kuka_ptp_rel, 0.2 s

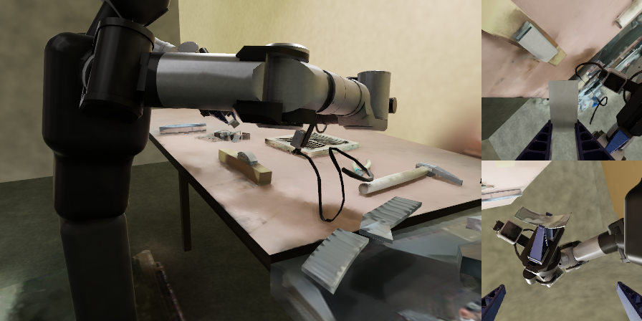R joints 99 -159 -105 -56 -178 98 0, 365 -96 200, -39 90 -18, -91 -36 19, 103. L joints 79 133 89 -121 154 31 22, 337 14 148, 11 -82 -56, 71 -33 62, 22. Camera -108 -840 328, 47 83 -30, 87 -49 0

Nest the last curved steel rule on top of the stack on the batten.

R: GRIP(103.4)
L: PTP_REL {A1 -9.62, A2 3.10, A3 -8.01, A4 -1.32, A5 -7.31, A6 -2.06, A7 -16.99}
L: GRIP(0.0)
